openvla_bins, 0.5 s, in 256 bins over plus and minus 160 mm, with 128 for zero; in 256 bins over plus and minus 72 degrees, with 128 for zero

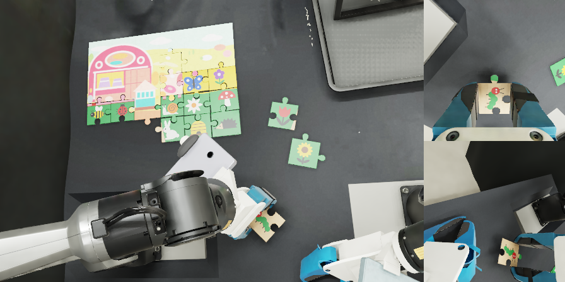R 160 226 617, -55 49 67, -82 -46 -33, 0. L 75 125 640, 31 18 93, 65 -76 -7, 45. Camera 703, -16 -21 -96

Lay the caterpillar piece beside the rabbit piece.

128 128 128 128 128 128 0 127 129 128 128 128 128 78
